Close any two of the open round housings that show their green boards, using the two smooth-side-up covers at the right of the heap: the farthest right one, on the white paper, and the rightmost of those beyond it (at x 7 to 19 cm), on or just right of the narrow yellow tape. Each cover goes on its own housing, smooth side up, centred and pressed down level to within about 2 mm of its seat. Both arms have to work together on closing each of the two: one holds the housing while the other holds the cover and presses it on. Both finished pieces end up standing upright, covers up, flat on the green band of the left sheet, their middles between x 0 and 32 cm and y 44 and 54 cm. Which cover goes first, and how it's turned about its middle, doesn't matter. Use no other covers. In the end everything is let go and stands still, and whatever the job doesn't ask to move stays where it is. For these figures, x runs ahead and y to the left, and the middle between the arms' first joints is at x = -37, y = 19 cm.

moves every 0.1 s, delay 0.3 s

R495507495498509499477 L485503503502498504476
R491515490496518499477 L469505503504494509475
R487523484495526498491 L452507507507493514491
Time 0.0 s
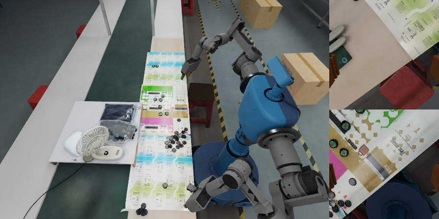C551 R533718503471596500568520570069 L525716299467594501564521574068

R484528481494533497500 L440508510509492518500
R483530479494534497500 L436509515510494521500
R482530478493534497500 L436508519511497522500
R482530478493534497500 L443509530513502522500
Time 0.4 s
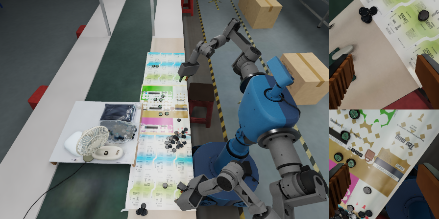C551 R529725498474597503588522542047 L509718303452588506555524580045

R483530478493534497500 L450510540514506523500
R483530478493535497500 L472514551514512520500
R483530478493535497500 L491519559513517517500
R483530478493534497500 L511522558512519512500
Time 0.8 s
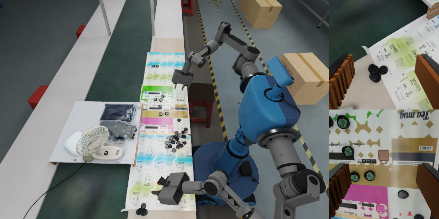C551 R521737489481598505597519487047 L483721315426564521545524586045

R483530478493535497500 L525524555509520507500
R483529478493535497500 L534524549508519503500
R483529478493534497500 L540525546508519502500
R485528480494528498500 L546525541507518500500
